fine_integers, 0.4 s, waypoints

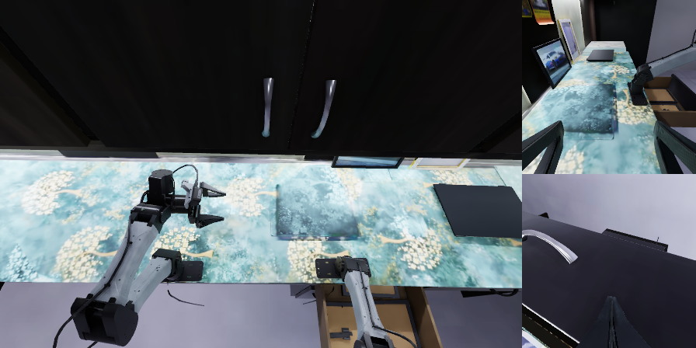R -379 -300 121, 32 -44 -84, 0 89 -46, 0. L 143 121 452, -1 -99 -12, -100 0 0, 79. Camera -158 13 1112, 53 -3 -85, -2 -100 2
-37910,-30010,12143,-1061,27399,-6683,0,14316,12055,45227,12944,-12977,11443,7942

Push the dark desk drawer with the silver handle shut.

-30860,-29737,12764,-1977,25836,-6728,0,14289,12058,45205,12950,-12987,11433,8042
